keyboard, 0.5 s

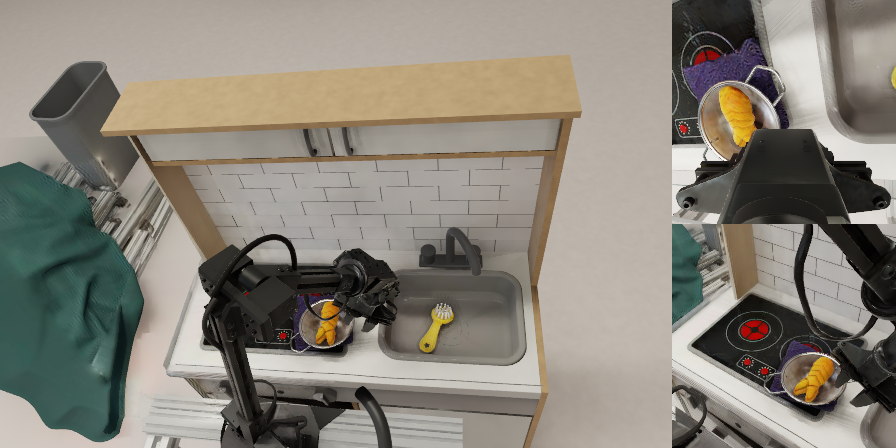R -98 788 440, -31 94 12, 89 33 -31, 24. Camera 915, -13 77 63, 99 17 0

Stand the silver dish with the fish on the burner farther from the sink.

> a8 f21 w4 x8
